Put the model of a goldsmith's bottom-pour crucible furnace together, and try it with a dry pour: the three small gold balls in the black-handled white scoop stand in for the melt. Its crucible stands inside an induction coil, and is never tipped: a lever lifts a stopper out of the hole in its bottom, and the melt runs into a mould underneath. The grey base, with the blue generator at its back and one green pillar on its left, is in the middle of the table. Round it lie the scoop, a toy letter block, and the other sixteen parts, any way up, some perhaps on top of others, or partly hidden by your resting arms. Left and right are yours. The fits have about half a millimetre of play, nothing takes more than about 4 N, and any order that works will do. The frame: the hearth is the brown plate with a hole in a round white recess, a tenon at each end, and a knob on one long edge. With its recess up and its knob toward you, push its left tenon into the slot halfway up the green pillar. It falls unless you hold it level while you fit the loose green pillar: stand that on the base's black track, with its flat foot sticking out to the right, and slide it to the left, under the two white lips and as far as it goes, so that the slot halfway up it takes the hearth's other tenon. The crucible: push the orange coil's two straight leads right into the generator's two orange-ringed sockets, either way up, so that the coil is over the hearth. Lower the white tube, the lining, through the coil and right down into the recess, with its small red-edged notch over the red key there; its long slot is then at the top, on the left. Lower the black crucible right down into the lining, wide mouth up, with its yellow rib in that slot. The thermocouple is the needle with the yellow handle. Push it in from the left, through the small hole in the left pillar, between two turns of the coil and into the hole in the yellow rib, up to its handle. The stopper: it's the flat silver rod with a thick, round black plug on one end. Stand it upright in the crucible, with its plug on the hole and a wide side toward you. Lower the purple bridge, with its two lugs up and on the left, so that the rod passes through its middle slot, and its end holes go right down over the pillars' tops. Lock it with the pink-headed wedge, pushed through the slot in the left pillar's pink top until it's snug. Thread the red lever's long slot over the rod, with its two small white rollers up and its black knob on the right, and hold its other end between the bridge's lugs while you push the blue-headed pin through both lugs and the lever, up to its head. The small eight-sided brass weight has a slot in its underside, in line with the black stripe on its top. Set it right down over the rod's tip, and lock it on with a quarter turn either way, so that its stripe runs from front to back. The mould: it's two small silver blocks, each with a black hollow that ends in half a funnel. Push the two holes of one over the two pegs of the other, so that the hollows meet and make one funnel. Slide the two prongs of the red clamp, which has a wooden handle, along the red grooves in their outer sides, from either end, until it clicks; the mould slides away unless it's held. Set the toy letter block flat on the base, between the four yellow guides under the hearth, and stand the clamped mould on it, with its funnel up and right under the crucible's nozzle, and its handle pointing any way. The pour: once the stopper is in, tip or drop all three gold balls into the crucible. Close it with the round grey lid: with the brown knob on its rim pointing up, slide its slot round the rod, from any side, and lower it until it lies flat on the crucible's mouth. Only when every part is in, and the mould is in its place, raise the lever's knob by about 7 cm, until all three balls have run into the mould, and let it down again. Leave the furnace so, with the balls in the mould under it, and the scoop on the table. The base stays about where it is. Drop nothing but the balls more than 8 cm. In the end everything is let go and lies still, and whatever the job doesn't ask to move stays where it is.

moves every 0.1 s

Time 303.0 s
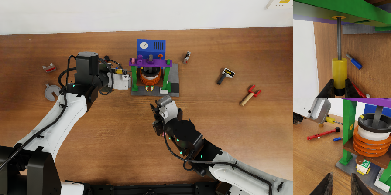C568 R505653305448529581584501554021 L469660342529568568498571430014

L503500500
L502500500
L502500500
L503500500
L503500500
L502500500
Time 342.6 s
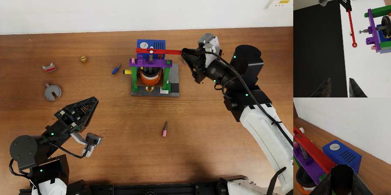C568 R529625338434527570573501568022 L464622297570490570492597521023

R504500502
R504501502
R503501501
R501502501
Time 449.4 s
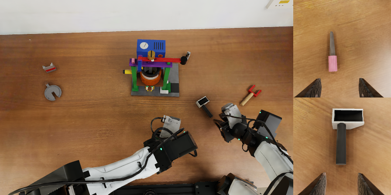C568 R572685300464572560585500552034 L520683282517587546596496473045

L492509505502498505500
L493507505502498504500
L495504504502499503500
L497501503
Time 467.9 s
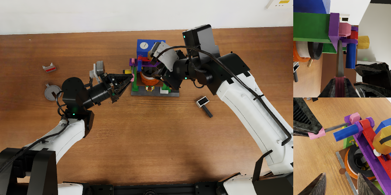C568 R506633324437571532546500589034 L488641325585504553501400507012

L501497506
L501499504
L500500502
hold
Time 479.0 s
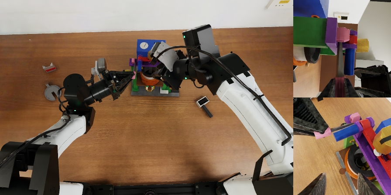C568 R506633324437571532546500589034 L489641327586503551500400507012

L498500503
L497500502
L497500502
L497500502
L498500502
L498500502
L498500502
L498500502
L498500502
L498500502
L498500502
L498500502
L497500499
L496500496
L496500494500498500490
L495501492
L495501489500497500490
L494501488500497500490
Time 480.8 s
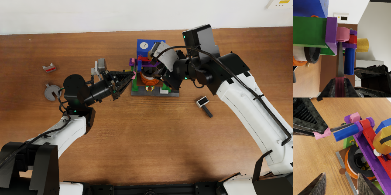C568 R506634324437571532546500589034 L489641326586503552500400507012

L494501489
L495501491
L500501491
L500501490
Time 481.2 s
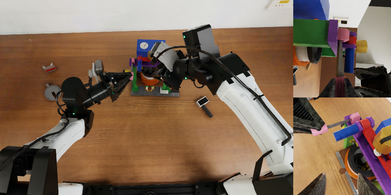C568 R506634324437571532546500589034 L486641326583503556499400507012

L501501491
L505500491500504500490
L511501487500508500490
L512500487500508500490
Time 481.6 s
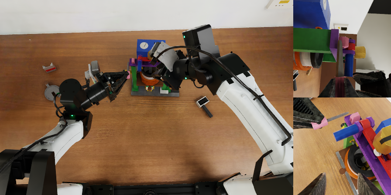C568 R506634324437571532546500589034 L484641327580504560499400507012

L509500489500507500490
L509500491500507500490
L508500493500506500490
L505501495500504500490
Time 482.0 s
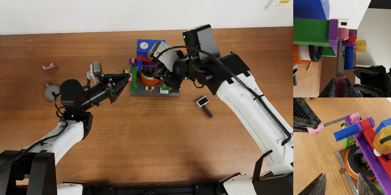C568 R506634324437571532546500589034 L486641325583503556499400506012

L503501498
hold
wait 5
L502501502
L505501503500501500490
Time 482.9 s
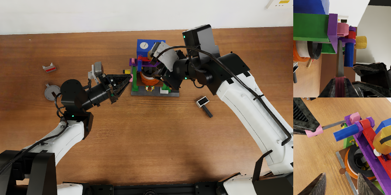C568 R506634324437571532546500589034 L487641324584503554500400506012

L506501504500502499490
L504501505
L502502505
L501500505
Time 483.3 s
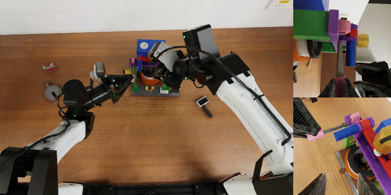C568 R506634324437571532546500589034 L488641324585503553500400505012

L500499505
L500499505
L500499505
L500498504
L500497503
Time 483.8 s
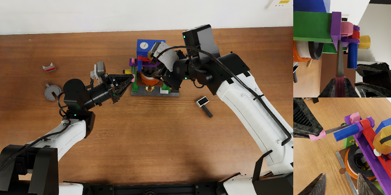C568 R506634324437571532546500589034 L488642325585503553499400506012

L500497502
L500497502
L499498502
L499499502
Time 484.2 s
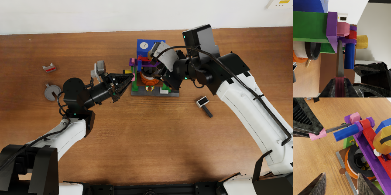C568 R506634324437571532546500589034 L488641325585502552499400506012

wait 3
L497501502
L495501503500498500490
L495500503
L497500502
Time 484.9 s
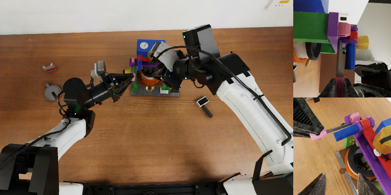C568 R506634324437571532546500589034 L488641325585502552499400506012

L497500502
L497500502
L497500502
L497499502
L497499501
L498500501
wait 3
L499500503
L500500505
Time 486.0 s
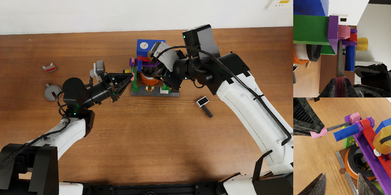C568 R506634324437571532546500589034 L488641326585502553499400506012

L500500507
L500500507
L500500507
L499500506
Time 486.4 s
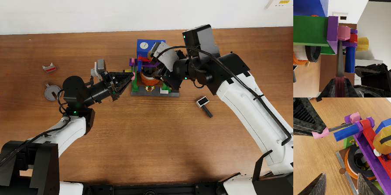C568 R506634324437571532546500589034 L488641326586502551499400506012

L498500507
L498500507
L498500507
L498500506
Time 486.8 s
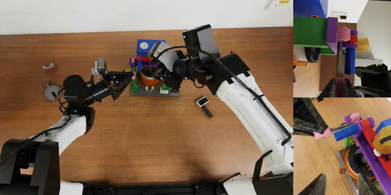C568 R506634324437571532546500589034 L489641327586502550499400506012

L497500504500497501490
L497500504500497501490
L497500503500497501490
L497500503500497501490
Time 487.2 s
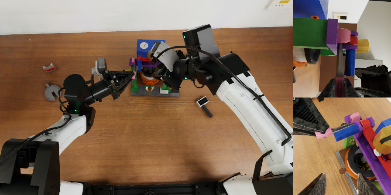C568 R506634324437571532546500589034 L489641327586502551499400506012

L497500502
L496500502
L496500501
L497500501
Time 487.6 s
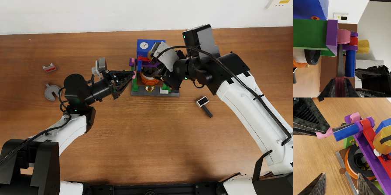C568 R506634324437571532546500589034 L489641327586503551499400506012

L497500501
L497500501
L497500501
L497500501
L497500501
L497500501
L496500498
L496500495
L495500494500498500490
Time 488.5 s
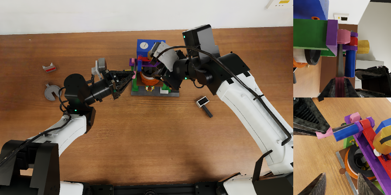C568 R506634324437571532546500589034 L489641327586503552500400507012

L495500491
L494501490
L495501491500498500490
L498501492
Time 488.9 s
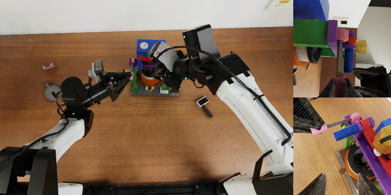C568 R506634324437571532546500589034 L486641326583503556499400507012

L502502492
L505502492500503499490
L511502487500507499490
L517502482500511499490
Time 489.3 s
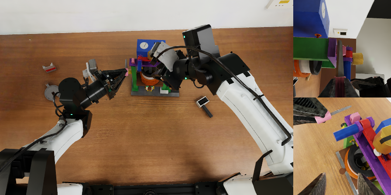C568 R506634324437571532546500589034 L482640329577503564499400506012

L518503480499513499490
L516502481499513499490
L516501483500512499490
L514500485500511499490
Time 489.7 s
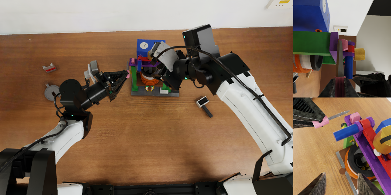C568 R506634324437571532546500589034 L484641327579503561499400506012

L511501488499509499490
L506501492499506500490
L504501495499504500490
L502501498
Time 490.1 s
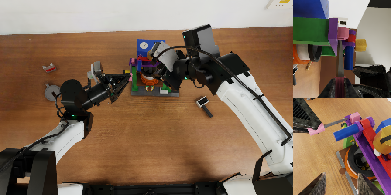C568 R506634324437571532546500589034 L486641325583502555499400506012

hold
hold
hold
hold
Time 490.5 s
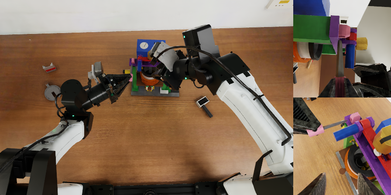C568 R506634324437571532546500589034 L486641325584503555499400507012

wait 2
L501499503
L504499504501501500490
L505499506
L505499508501502500490
L503498509
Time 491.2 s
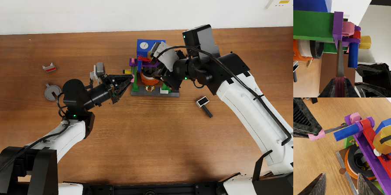C568 R506634324437571532546500589034 L488642325585504553499400508012

L501496508
L501496507
L501496507
L500496507
L500496507
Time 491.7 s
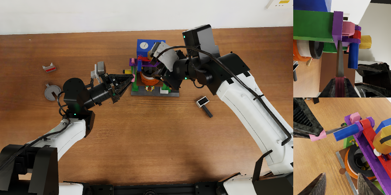C568 R506634324437571532546500589034 L488642325586503552499400508012

L500496507
L499497506
L498497506501497500490
L498497506501497500490
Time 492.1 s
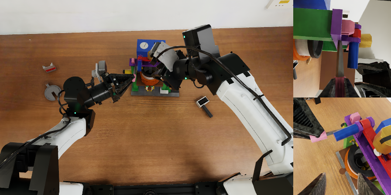C568 R506634324437571532546500589034 L489642325587503550499400508012

L497497506501497500490
L497497506501497500490
L497497506501497500490
L497498505501497500490
L497498505501497500490
L497498506501497500490
L497498506501496500490
L494497506501495500490
L491497506501494500490
L492497506501494500490
L493497506501494500490
L493497505501494500490
L493497505501494500490
L493497505501494500490
L493497505501494500490
L493498505501495500490
L494498505501495500490
L494498505501495500490
L494498505501495500490
L494498505501495500490
L494498505501495500490
L493498505501495500490
L493498505501495500490
L493498505501495500490
L493498505501495500490
L493498505501495500490
L493498505501495500490
L493498505501495500490
L493498505501495500490
L493498505501495500490
L493498505501495500490
L493498505501495500490
L493498505501495500490
L493498505501495500490
L493498505501495500490
L493498505501495500490
L493498505501495500490
L493498507501495500490
L493498509501495500490
L493498511501495500490
L493498513501495500490
L493498513501495500490
L493497512501495500490
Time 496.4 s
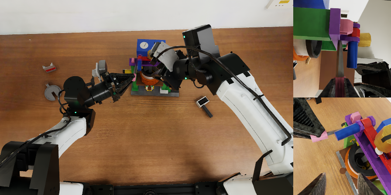C568 R506634324437571532546500589034 L489641325587502550499400507012

L493498511501495500490
L494498511501495500490
L493498511501495500490
L493498511501495500490
L493498511501495500490
L494498511501495500490
L493498511501495500490
L493498511501495500490
L494498511501495500490
L493498511501495500490
L493498511501495500490
L493498511501495500490
L493498511501495500490
L493498511501495500490
L494498511501495500490
L494498511501495500490
L493498511501495500490
L493498511501495500490
L493498511501495500490
L493498511501495500490
L494498511501495500490
L494497509501495500490
L495498507501495500490
L497497503501496500490
L498498500500496499490
L498498498500496499490
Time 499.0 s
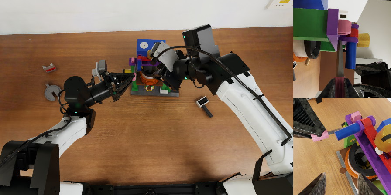C568 R506634324437571532546500589034 L489641326586501552498400506012

L498499495500496499490
L501501486
L501502483498502500490
L501503483497503500490
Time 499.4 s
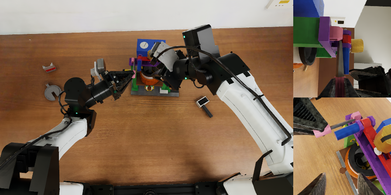C568 R506634324437571532546500589034 L489639327583500556498400503012

L501505484497504500490
L502509484496505500490
L502510484495506500490
L503510483495507500490
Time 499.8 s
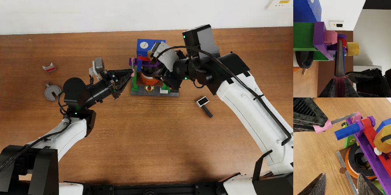C568 R506634324437571532546500589034 L488638328582499558498400502012

L503510483495507500490
L504509482496507500490
L504509482496507500490
L504510482496507500490
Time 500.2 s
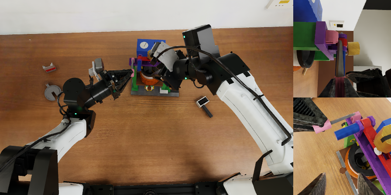C568 R506634324437571532546500589034 L488638327581500558498400503012

L504509484496507500490
L504508487496507500490
L504502490498506500490
L503500493500504500490
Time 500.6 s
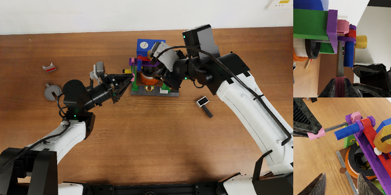C568 R506634324437571532546500589034 L488640325584502555498400507012

L502499496
hold
hold
hold
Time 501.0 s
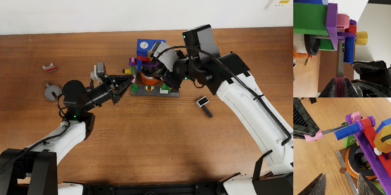C568 R506634324437571532546500589034 L488640323585502553498400507012

hold
L499499502
L499500502
L497499503
L496500504
L496500505
L497500505
L498500506
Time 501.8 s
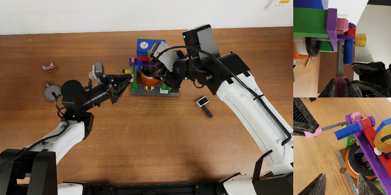C568 R506634324437571532546500589034 L487640324584502554498400507012

L499500507
L500500508
L500500508
L500500508
L501499508
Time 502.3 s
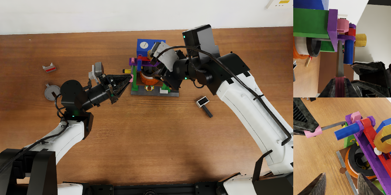C568 R506634324437571532546500589034 L487640324585502553498400507012

L501499508
L500499506
L500500504
L500500502
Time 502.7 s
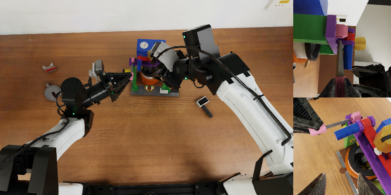C568 R506634324437571532546500589034 L487640326585502553498400507012

hold
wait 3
L500500501
L500500502
L500500503
